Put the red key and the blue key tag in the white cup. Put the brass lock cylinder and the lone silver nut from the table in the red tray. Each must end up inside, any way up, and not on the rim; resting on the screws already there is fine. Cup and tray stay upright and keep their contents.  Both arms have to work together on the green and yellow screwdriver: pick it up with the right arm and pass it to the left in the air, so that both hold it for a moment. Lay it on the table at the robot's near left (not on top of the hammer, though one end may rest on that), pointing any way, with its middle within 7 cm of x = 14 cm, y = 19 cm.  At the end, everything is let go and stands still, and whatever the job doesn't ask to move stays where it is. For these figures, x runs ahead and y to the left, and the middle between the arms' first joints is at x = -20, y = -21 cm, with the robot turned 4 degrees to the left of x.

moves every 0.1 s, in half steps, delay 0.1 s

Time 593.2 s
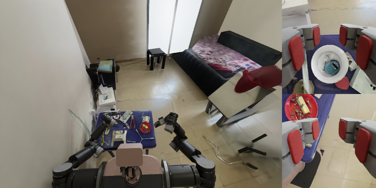C549 R541773383485594531592501539048e578729334 L421801444503577564600499497037e399738323

L500500500500500500505
hold
R500500500500500500506
L500500500500500500505
hold
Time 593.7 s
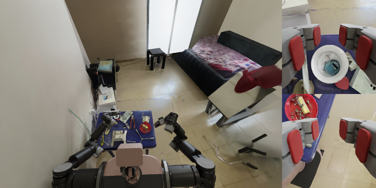C549 R541773383485594531592501539043e578729334 L421801444503577564600499497045e399738323

hold
L500500500500500500505
hold
hold
hold
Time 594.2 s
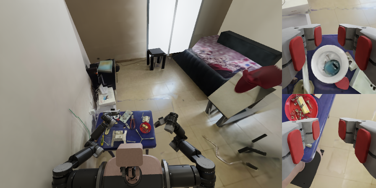C549 R541773383485594531592501539049e578729334 L421801444503577564600499497042e399738323

hold
hold
hold
hold
hold
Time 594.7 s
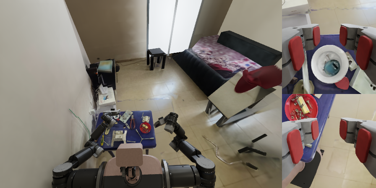C549 R541773383485594531592501539044e578729334 L421801444503577564600499497037e399738323

hold
hold
hold
hold
R500500500500500500505
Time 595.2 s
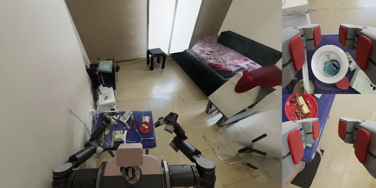C549 R541773383485594531592501539049e578729334 L421801444503577564600499497045e399738323

hold
hold
L500500500500500500507
hold
hold
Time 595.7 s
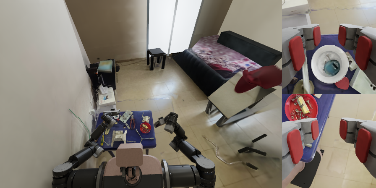C549 R541773383485594531592501539046e578729334 L421801444503577564600499497039e399738323

L500502500500500500508
hold
hold
L500500500500500500508
R500500500500500500505
